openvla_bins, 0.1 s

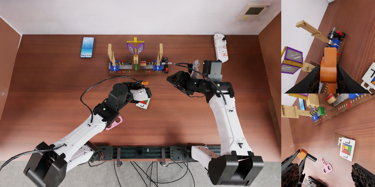R 149 -53 726, -66 -16 73, 65 37 66, 62. L 2 -46 753, 59 -52 61, 33 85 41, 18. Camera 903, 0 -31 -95

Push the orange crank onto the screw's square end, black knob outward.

122 127 127 116 124 134 179 128 128 128 128 128 128 0
